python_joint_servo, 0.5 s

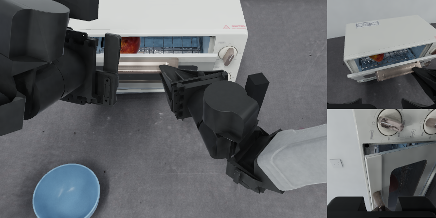R joints 45 99 38 55 31 95, 371 0 171, 97 24 -10, -11 0 -99, 12. L joints -36 70 62 -23 -17 -10, 317 117 215, 83 -25 -50, -29 -96 0, 74. Camera -26 17 594, 59 -3 -81, -4 -100 0
right.servo_j([0.785, 1.735, 0.661, 0.957, 0.540, 1.660])
right.gripper.move(0.012)
left.servo_j([-0.633, 1.226, 1.078, -0.399, -0.288, -0.171])
left.gripper.move(0.074)

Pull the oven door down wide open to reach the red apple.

right.servo_j([0.922, 1.821, 0.483, 1.270, 0.691, 1.614])
right.gripper.move(0.000)
